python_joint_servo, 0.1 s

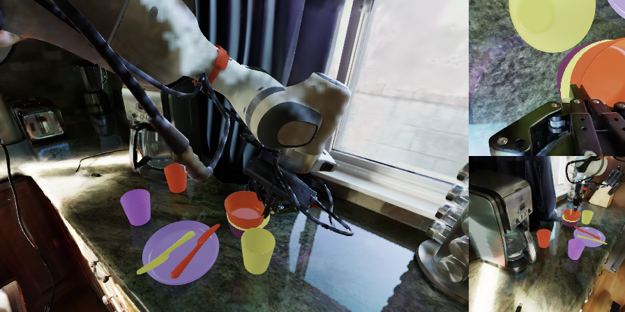R joints -19 27 -1 -95 14 113 -34, 611 -172 92, -7 25 -97, -10 96 26, 2. Camera 217 -400 493, 67 58 -47, 66 -75 2
arm.servo_j([-0.335, 0.463, -0.020, -1.662, 0.246, 1.977, -0.589])
arm.gripper.move(0.002)

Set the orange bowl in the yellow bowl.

arm.servo_j([-0.342, 0.494, -0.014, -1.666, 0.260, 2.026, -0.614])
arm.gripper.move(0.000)
